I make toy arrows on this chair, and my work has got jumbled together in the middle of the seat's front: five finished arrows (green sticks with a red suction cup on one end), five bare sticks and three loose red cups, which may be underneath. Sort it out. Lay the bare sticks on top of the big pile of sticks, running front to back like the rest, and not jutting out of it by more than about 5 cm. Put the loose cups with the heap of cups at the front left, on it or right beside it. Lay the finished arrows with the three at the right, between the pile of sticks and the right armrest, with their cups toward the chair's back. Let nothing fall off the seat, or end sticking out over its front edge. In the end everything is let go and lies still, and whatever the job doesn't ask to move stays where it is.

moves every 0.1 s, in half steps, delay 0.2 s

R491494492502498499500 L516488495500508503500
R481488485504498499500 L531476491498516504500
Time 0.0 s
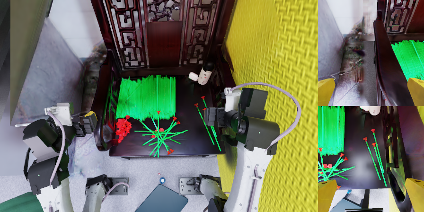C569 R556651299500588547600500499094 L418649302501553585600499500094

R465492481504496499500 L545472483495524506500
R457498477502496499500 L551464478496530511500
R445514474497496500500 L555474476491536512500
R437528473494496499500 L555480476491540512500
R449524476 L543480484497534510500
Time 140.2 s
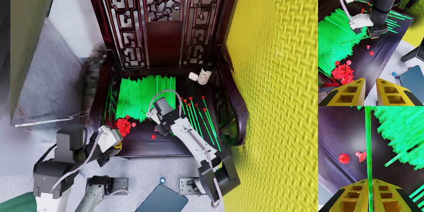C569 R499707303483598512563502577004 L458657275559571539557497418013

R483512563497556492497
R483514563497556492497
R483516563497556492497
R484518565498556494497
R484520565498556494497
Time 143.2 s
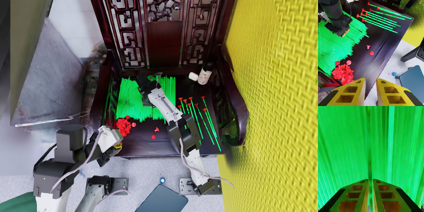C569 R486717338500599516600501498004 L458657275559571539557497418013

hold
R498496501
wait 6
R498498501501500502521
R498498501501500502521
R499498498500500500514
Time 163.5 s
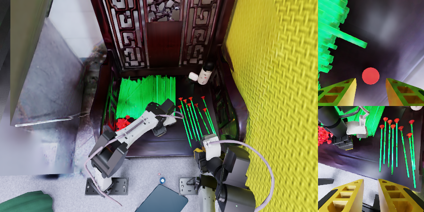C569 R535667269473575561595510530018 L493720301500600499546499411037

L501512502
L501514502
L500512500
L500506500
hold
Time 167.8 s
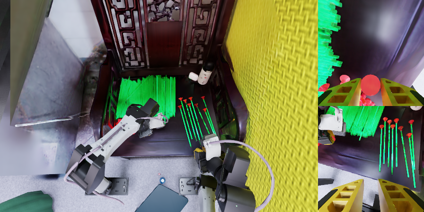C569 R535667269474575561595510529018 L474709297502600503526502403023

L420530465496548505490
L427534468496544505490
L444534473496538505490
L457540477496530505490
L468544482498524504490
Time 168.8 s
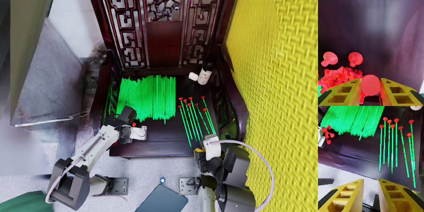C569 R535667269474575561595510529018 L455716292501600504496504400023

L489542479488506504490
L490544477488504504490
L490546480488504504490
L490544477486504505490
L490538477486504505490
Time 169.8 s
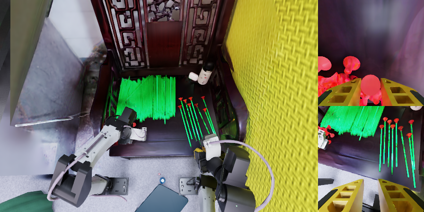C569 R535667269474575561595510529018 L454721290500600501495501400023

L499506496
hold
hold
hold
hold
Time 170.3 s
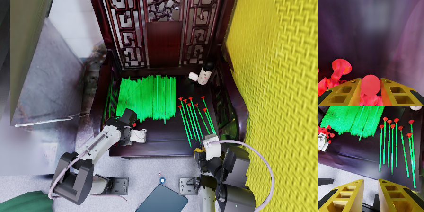C569 R535667269474575561595510529018 L454723289500600500493500400023

hold
L500500500500500500514
L500500500500500500509
L500500500500500500507
hold
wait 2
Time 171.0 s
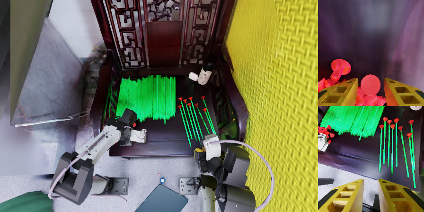C569 R535667269474575561595510529018 L454723289500600500493500400032

hold
L506476511506500498500
L510452523511500494500
L520428523514504495500
L531406524515508493500
L554384531520514490500
L572374535526520488500
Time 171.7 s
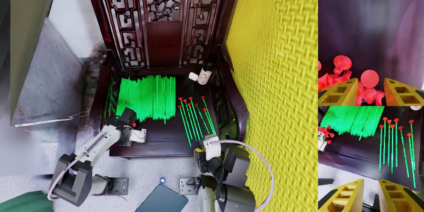C569 R535667269474575561595510529018 L454719289500600499493499400032

L594372534531526484500
L605374528531530481500
L608392516527530482500
L604404508523530485500
L592416498519526485500
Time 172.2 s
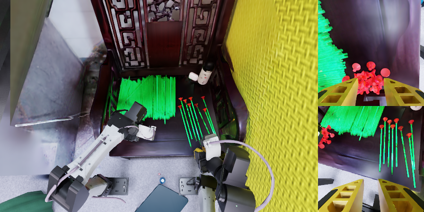C569 R535667269474575561595510529018 L470699294507599512477513404032

L579422495517522487500
L562434493513518487500
L553438490511516489500
L532454493508510494500
L516468495505506496500
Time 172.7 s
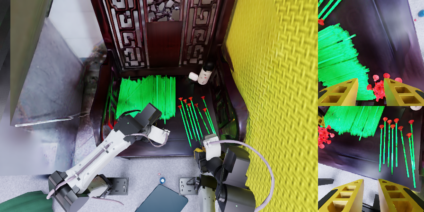C569 R535667269474575561595510529018 L487684292519596520462526411032

L507478500
L508480501
L508478501
L508478501
L507482502
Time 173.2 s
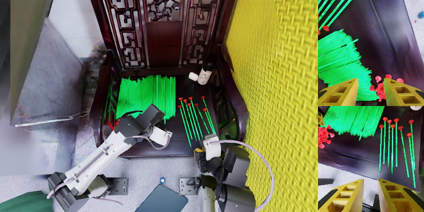C569 R535667269474575561595510529018 L488683291519596520460527412032

L503490500
L502494499
hold
hold
hold
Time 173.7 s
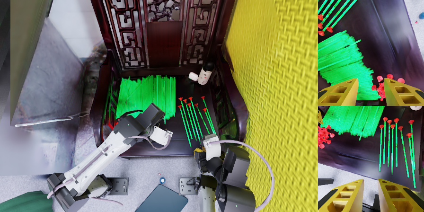C569 R535667269474575561595510529018 L489681292521596521460528413032

hold
hold
hold
hold
hold
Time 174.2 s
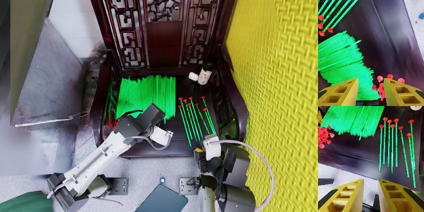C569 R535667269474575561595510529018 L489680292521595521460528413032

hold
hold
hold
hold
hold
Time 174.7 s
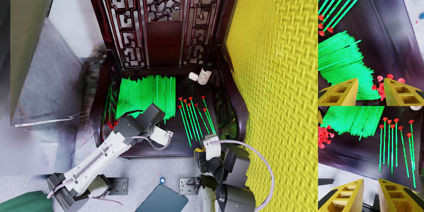C569 R535667269474575561595510529018 L489680292521595521460528413032

hold
hold
hold
hold
hold
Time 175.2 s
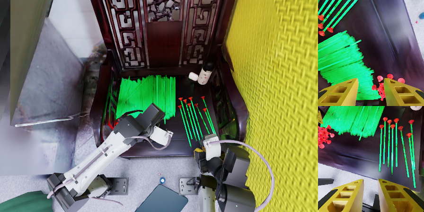C569 R535667269474575561595510529018 L489680292521595521460528413032

done
